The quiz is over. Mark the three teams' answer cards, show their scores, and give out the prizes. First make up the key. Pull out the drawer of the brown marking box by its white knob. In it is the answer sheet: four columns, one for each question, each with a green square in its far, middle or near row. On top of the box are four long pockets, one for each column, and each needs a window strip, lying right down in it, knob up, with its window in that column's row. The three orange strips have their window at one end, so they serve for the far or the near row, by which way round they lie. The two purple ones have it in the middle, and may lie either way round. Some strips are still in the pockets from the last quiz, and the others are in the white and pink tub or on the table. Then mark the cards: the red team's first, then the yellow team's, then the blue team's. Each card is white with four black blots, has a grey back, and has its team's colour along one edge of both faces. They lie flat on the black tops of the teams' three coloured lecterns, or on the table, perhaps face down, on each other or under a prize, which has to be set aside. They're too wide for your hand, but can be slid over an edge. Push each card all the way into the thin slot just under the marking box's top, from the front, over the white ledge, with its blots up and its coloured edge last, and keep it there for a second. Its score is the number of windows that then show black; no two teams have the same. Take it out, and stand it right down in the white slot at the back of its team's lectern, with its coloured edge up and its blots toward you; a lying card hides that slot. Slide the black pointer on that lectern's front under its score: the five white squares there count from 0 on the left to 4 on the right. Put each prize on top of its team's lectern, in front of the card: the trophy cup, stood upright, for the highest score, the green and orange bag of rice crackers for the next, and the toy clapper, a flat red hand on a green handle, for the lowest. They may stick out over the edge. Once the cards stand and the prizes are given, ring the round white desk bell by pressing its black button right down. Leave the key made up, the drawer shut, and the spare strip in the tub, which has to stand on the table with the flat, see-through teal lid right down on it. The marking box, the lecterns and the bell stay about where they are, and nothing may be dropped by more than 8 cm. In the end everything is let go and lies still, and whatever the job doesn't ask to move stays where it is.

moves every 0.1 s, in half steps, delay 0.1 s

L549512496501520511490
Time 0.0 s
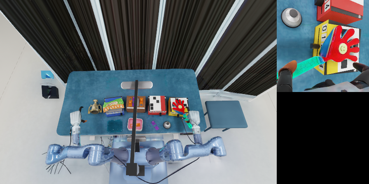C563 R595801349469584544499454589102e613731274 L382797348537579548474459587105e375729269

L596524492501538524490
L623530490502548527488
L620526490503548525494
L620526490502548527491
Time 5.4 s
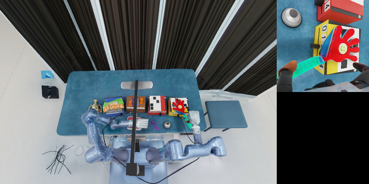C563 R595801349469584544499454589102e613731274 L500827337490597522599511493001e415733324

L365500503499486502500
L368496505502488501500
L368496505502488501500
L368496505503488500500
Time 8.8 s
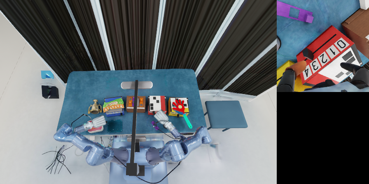C563 R531814353491585552418464545062e601749297 L413824340493598517592500540024e383729296

R376528502509460469494 L504454508503446467500
R379534504508462471500 L504454508503446467500
R384542508506466469493 L507454508502444466500
R386548512505470471495 L507454508502444466500
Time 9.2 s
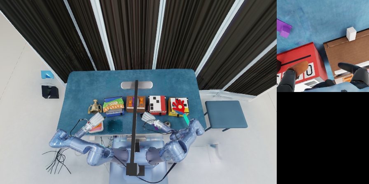C563 R504822355497582557402485516050e588751312 L414813343511597521563477575024e379727288

R388554513502472471494 L505474504499468479500
R389558514501474473500 L503492500498490493500
R434534506500486484500
R476510499499496494500
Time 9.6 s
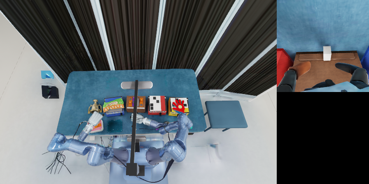C563 R488831357502582558400500503045e577753319 L414811343515597521554474580024e377727284

hold
hold
hold
hold
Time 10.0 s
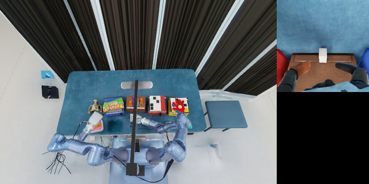C563 R488831357502582557400500503045e575754320 L414811343514597521554475580024e377727284

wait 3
R500518513
R501536524
R502542530
R498542529
R498524516503496500460
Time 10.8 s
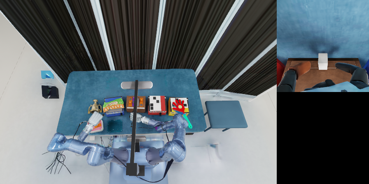C563 R488839363502583556400500504045e571756320 L414811343514597521554475580024e377727284

R497506500503496500460
R498498499502498501488
R498498499502500501488
R498498499502500501488
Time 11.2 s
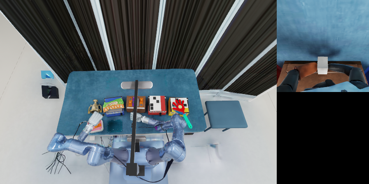C563 R488840364502582557400500503017e569758320 L414811343514597521554475580024e377727284

hold
hold
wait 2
R498498473
R497498449
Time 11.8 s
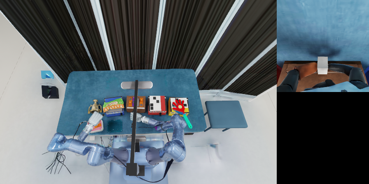C563 R488840362502581558400500502017e570759319 L414811343514597521554475580024e377727284

R497500439
R497500439
R498500438
R497500436
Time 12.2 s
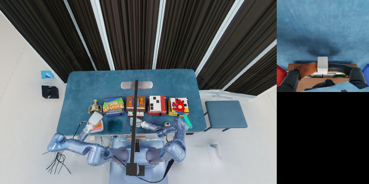C563 R488840349502581558400500502017e574762315 L414811343514597521554475580024e377727284

R497500436
R498500435
R500500462
R500500487
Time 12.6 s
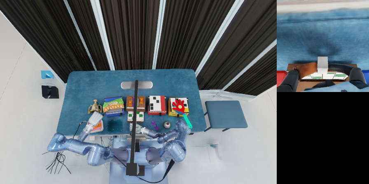C563 R487840338501581558400500502017e577765311 L414811343514597521554475580024e377727284

hold
hold
R501500524
R502500550
R502500565
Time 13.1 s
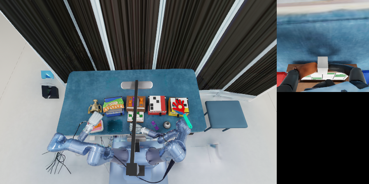C563 R487840342501582557400499503017e576764312 L414811343514597521554475580024e377727284

R503500564
R503500564
R503500564
R503500561
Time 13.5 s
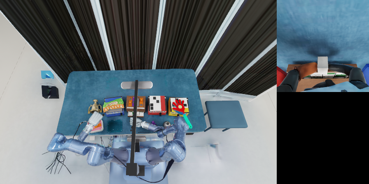C563 R488840355501582557400499503017e572760317 L414811343514597521554475580024e377727284

R501500560
R501500544
R500500528
R500500513
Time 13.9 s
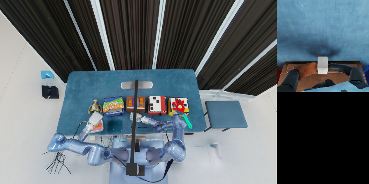C563 R488840364501582557400499503017e569758320 L414811343514597521554475580024e377727284

R502500507
R503500505
R502500504
R502500504
R503500505
R503500505
R502500504
R502500504
R503500505
R503500505
R502500504
R502500504
R503500505501500498524 L519474540505484504500
R502500504501500498524 L541446581511470509500
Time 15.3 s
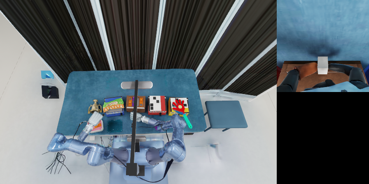C563 R488840364501582557400499503017e568758320 L414810346509597523551475582025e378727286

R502500504501500498517 L561428597512466501500
R502500504500500497505 L559434593510464500500
R502500504 L565436592508468496500
R503500505 L571436591509472492500
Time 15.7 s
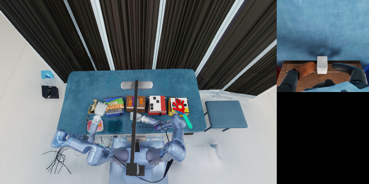C563 R487839364501582557400500502030e568758320 L424795367498594533531470590025e382729294

R505502504 L573438591508480486500
R505502504 L576442588508486481500
R503478487 L574472594503490490500
R502454471 L572502600497492498500
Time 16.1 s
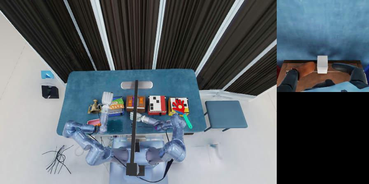C563 R487838363501581558400501502030e571756321 L438785386500593538518463591025e393734309

R535444472 L586540563482492504500
R570444479 L597558528472490506500
R603452495 L612560481466490498500
R618456502 L613548454467486494500
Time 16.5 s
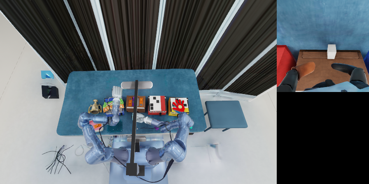C563 R501825358501583556400499502030e582746319 L459795391496598518511482598025e415738323

R577476505 L612544438466486491500
R526494503 L610544434465484490500
L564526461479490494500
L521510486494498498500
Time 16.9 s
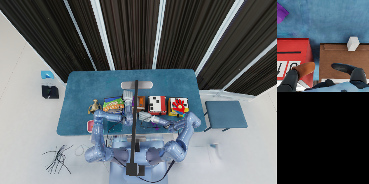C563 R507823359502582557400500503030e587740318 L477801382500600500504500600025e430741327

L493502499
L496502499
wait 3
L496516502
L498530503
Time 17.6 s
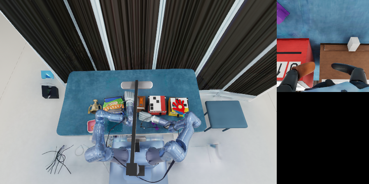C563 R508823359502582557400500502030e587740318 L476802382500600500503500600025e432743327

L499540502
L499540502
L497540500
L499538502
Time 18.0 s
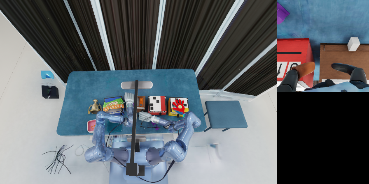C563 R508823359502582557400500502030e587740318 L476810382500600500503500600025e432746326

L499524502500500500472
L500510500500500500472
L500502500500500500490
L500502500500500500490
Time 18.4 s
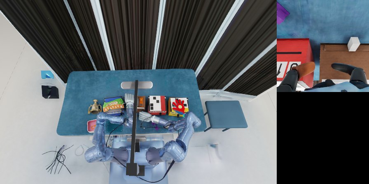C563 R508823359502582557400500502030e589738317 L476812383500600500503500600015e433747325

L499500502500500500490
L499500502
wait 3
R540484481 L500474500
R581470462 L500448500
R603464457 L523438500505500491490
R600462454 L543442501509502482490
R559476473 L577476500515504468490
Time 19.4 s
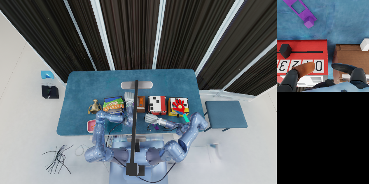C563 R526817350502582557400500502030e595732313 L479802382506600503503497600015e433746326

R519490492 L601504501519502459490
R497494500 L569540493511504476490
L529552492503504492490
L504534498
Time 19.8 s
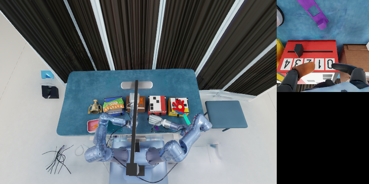C563 R528816349502582557400500502030e598729310 L492807383525596512503487599015e437750324

L503512500e507498501
hold
hold
hold
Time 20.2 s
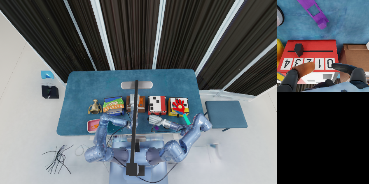C563 R528816349502582557400500503030e598729310 L493808383525596511503487599015e437751323

hold
L500504500
L497508500497498500490
L498510499496500499490
L501510498495500496490
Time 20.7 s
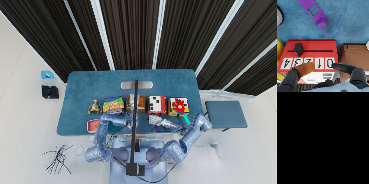C563 R528815349502582557400500502030e598729310 L492809383525596510503489599015e437751324

L501506496
L499502492496500499490e504484508
L501502488e505482509
L500498490496500502490
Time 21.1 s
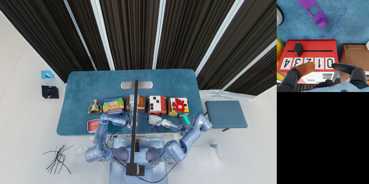C563 R528815349502582557400500502030e598729310 L492810381526596508502491600015e437750324

L501502496492500501490
L501504498487500500490
L503506500484500500490
L502506501483502499490
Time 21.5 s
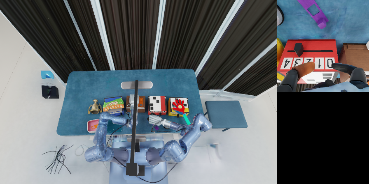C563 R528815349502582557400500502030e598729310 L492811381525597499502500600015e437747325

L499504502489502501490
L494504501498500503490
L493504499501500506490
L490504500499500507490
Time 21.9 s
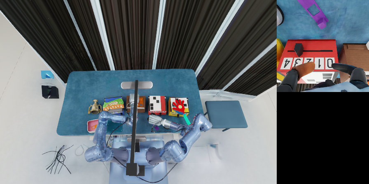C563 R528815349502582557400500502030e598729310 L491811382523597497503502600015e439745326

L496504499500500516490
L500506500500498526490
L501508498499498530490e566486501
L501508498500498528490e567486496
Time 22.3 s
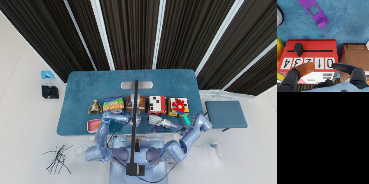C563 R528815349502582557400500502030e598729310 L492812382509600497503503600015e444744326

L498506499501498518490
L497504498499498507490
L497504498
L497502498
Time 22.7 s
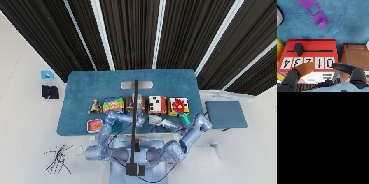C563 R528815349502582557400500502030e598729310 L492812382502600498502502600015e450743326

L497502498
L497502498
L497502498
L497502498
L497502498
L497502498
L497502498
L497502498
L497502498
L498502499500500500521
L498502499500500500521
L498502499500500500515
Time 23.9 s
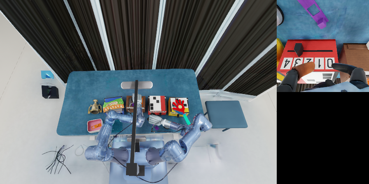C563 R528815349502582557400500502030e598729310 L491813382501600497501503600022e450743326

L506498502501502498505
L506498502
L506498502
L506498502
L505478504
L505458504
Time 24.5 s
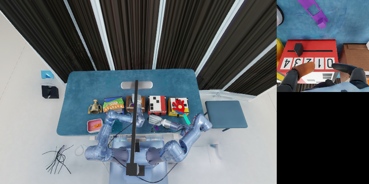C563 R528815349502582557400500502030e598729310 L491812381501600497502503600024e450742326

L491448524
L482448539503502500500
L466462562504502501500
L458476576504502501500
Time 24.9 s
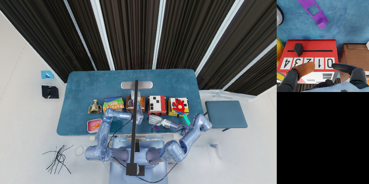C563 R528815349502582557400500502030e598729310 L488803388500600498503502600024e446737328

L470488550
L490492520
L503498502
hold
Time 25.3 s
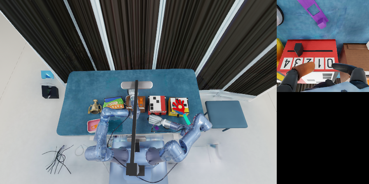C563 R528815349502582557400500502030e598729310 L484802394500600499502501600024e442736329

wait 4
L502514501
L502530501
L500540497
L500538497
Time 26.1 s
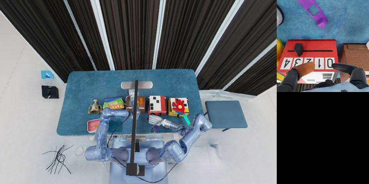C563 R528815349502582557400500502030e598729310 L484807394500600500503500600024e443738328

L500538500
L500538500
L498524499500498500473
L500510497500498500473
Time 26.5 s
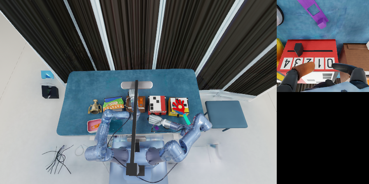C563 R528815349502582557400500502030e598729310 L484812394500600500503500600015e444741327

L500502500500500500490
L502500501500500500490
L503500500500500500490
L500500500
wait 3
L501478498
L501454498
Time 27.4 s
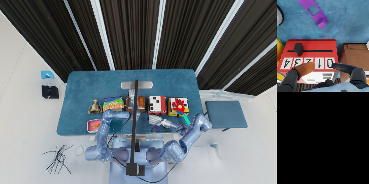C563 R528815349502582557400500502030e598729310 L484811394499600499503501600015e444740328

L492440501498500506490
L482440504494500513490
L465474503488500528490
L450508502481502541490
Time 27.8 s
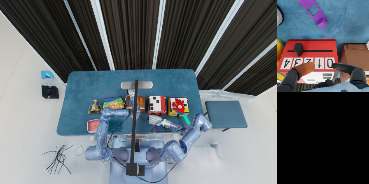C563 R528815349502582557400500502030e598729310 L478803394482598493504508600015e445735329

L466534501487500526490
L492542501497498508490
L501530498
L503510500
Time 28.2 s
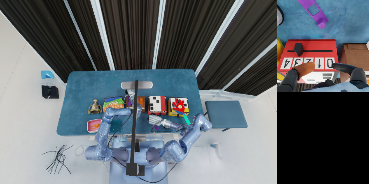C563 R528815349502582557400500502030e598729310 L475809394475596488502513599015e448736328

hold
hold
hold
L502504501
L503508500
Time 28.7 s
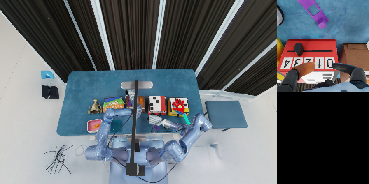C563 R528815349502582557400500502030e598729310 L475809394475596489502512599015e448737328

L501510498
L500510500498500499490
L499508504
L497504508503498500490
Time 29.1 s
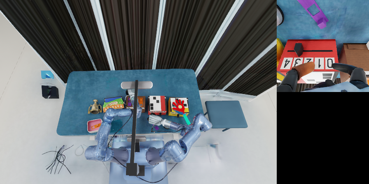C563 R528815349502582557400500502031e598729310 L476811394476596489503512599015e449737328

L498502509
L500500510503500500490
L501500506508500499490
L500500503514500501490
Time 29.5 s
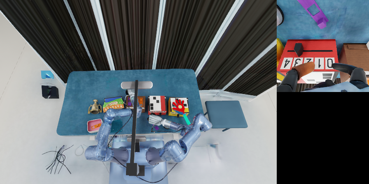C563 R528815349502582557400500502031e598729310 L475811396477597491501509600015e449739327

L500500497516502502490
L498500496514502501490
L502500497508500499490
L504502498502500497490
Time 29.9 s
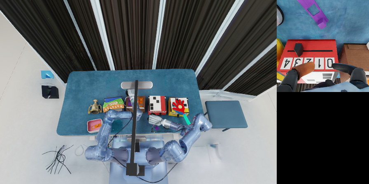C563 R528815349502582557400500502031e598729310 L476811395476597501502500600015e449741327

L507502498499500494490
L508500499499500494490
L507504498500500484490
L504506498500500472490
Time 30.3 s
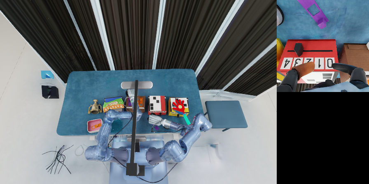C563 R528815349502582557400500502031e598729310 L476811395481598501501499600015e447741327

L500506497498502470490
L500506497498504470490
L502504497498502480490
L502502497498502493490
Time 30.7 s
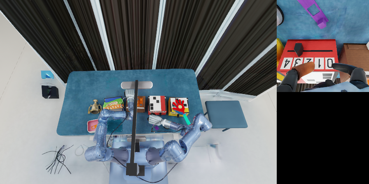C563 R528815349502582557400500502031e598729310 L475812395500600500502500600015e438741328

hold
L502502497
hold
L502502497e506492502
Le506492502
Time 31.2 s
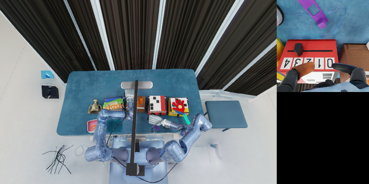C563 R528815349502582557400500502031e598729310 L475812395500600500502500600015e437740328

hold
hold
hold
L501502498500500500521
L501502498500500500521
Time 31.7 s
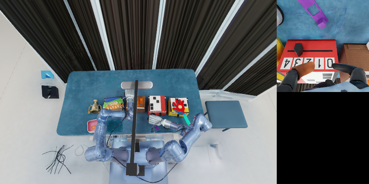C563 R528815349502582557400500502031e598729310 L476812395500600500503500600019e437740328

L501500498500500500515
L499498502500500500505
L498498503
L496496505
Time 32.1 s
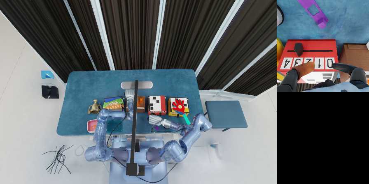C563 R528815349502582557400500502031e598729310 L476813394501600499503501600024e437739328

L496496505
L500468503
L504438501
L549438493502498484500
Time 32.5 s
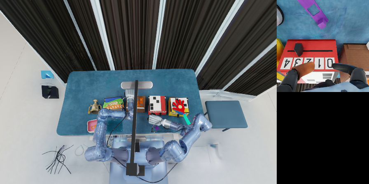C563 R528815349502582557400500502031e598729310 L477808394500600499503501600024e438738329

L589458484502498471500
L616478472500500467500
L620486467500500464500
L569492483501500480500
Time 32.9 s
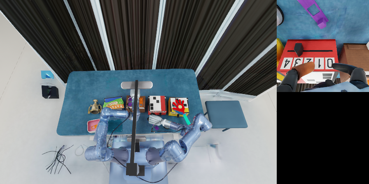C563 R528815349502582557400500502031e598729310 L499802389524597499502501600024e443736329

L517496498
L494498508
L495498506
L496498505
